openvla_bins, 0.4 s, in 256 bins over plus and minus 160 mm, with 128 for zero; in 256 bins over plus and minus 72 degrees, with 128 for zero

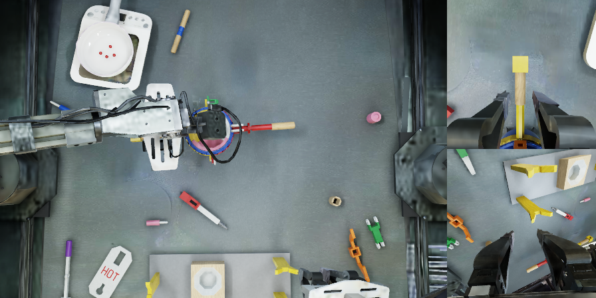R 164 226 692, -34 -3 94, -93 -10 -34, 34. L -143 -32 751, -27 7 96, -8 -100 5, 24. Camera 849, 0 -7 -100

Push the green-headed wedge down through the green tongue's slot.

159 192 171 144 151 108 145 128 128 128 128 128 128 106
